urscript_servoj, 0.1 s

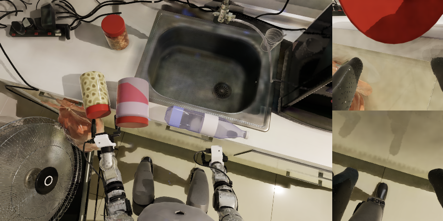R joints -18 -9 -5 78 -5 -4 5, 260 -183 -266, 59 0 -81, 8 -100 6, 78. L joints -2 6 22 33 -9 -30 -13, 335 300 -21, 97 23 6, 23 -97 0, 78. Camera 149 40 786, 29 2 -96, 8 -100 0
servoj([-0.3071, -0.1502, -0.0847, 1.3536, -0.0812, -0.0769, 0.0840]) # right
rq_move(1) # right
servoj([-0.0337, 0.1032, 0.3817, 0.5672, -0.1587, -0.5306, -0.2196]) # left
rq_move(0) # left

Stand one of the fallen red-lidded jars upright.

servoj([-0.0242, 0.1131, 0.3776, 0.4675, -0.1619, -0.4377, -0.2075]) # left
